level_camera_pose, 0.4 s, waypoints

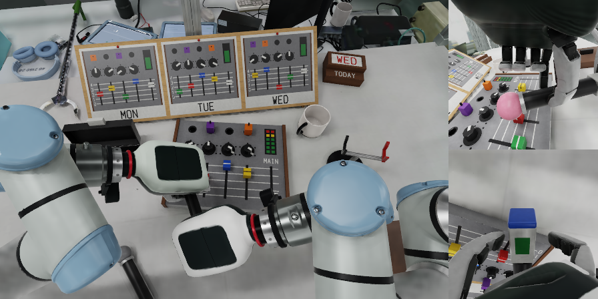R -47 610 69, -14 94 32, -93 -1 -37, 55, tips 30 97 209, 31 165 208, 11 102 144, -14 105 142, -31 108 141. L -92 611 185, 1 100 -2, 93 0 37, 30, tips -29 98 211, -32 141 212, -14 98 148, 10 103 143, 26 109 141. Camera 779, 0 89 46, 100 0 0
R488652267486594532407499463055t500500500i500500500m500500500r500500500l500500500 L477653296501600498593500537030t500500500i500500500m500500500r500500500l500500500

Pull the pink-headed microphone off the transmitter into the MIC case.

R488654268486594532407499463063t500501500 L477653296501600498593500537000
